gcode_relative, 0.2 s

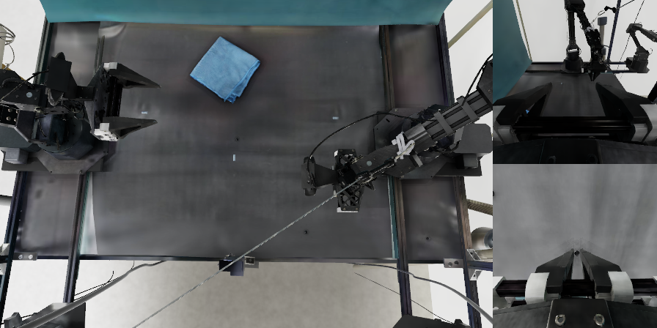R -126 -260 40, 0 -1 -100, 100 1 0, 7. L -4 175 295, -2 -100 -1, -100 2 1, 69. Camera -268 -18 925, 22 1 -98, 1 -100 0

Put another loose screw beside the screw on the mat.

T1 G91 G1 X6.8 Y17.4 Z14.9 A0.0 B0.0 C0.0 S4.5
